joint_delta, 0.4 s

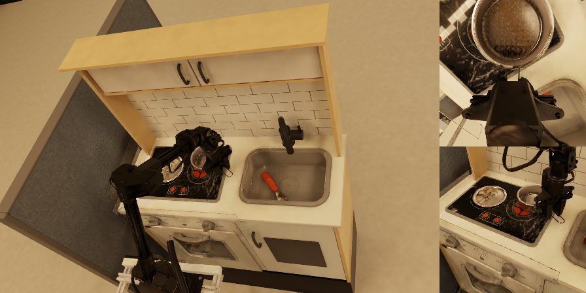R joints -12 26 6 2 58 -67, 347 -73 38, -2 0 -100, 80 -59 -2, 21. Camera -214 -495 931, 54 38 -75, 20 -93 -32

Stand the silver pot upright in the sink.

R481496502501494666479
